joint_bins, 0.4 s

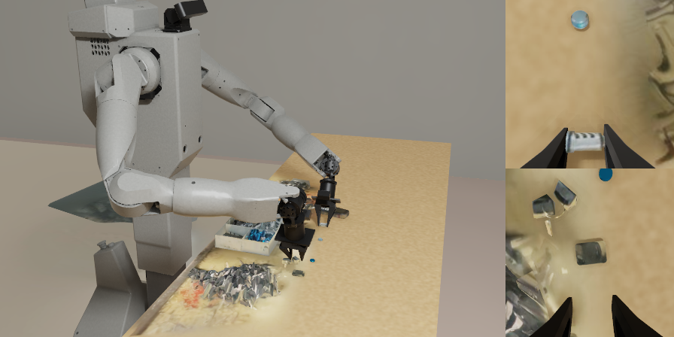R joints -33 -46 41 83 15 -20 80, 601 -275 82, -1 32 -95, 100 -2 -2, 32. L joints 43 41 -68 -79 14 23 52, 593 108 14, 4 -53 -84, -100 -9 1, 28. Camera 973 -1651 874, -33 88 -34, 94 35 0

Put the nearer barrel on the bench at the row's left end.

128 128 128 128 128 128 128 93 128 128 128 128 128 129 128 49
